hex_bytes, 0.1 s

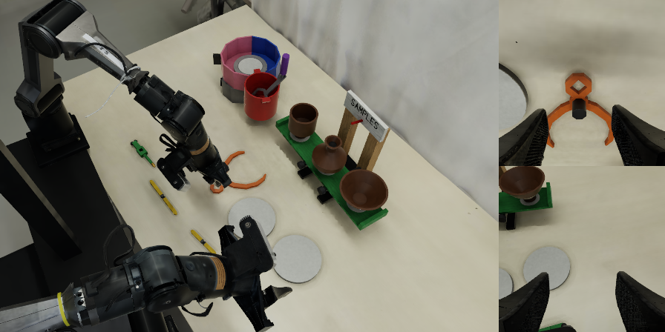R 44 655 242, 69 67 27, 36 0 -93, 56. L -82 792 530, 17 98 12, -63 1 78, 54. Camera 870, 1 82 57, 100 -1 0

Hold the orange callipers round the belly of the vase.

8008008008008008006F0800800800800800800728
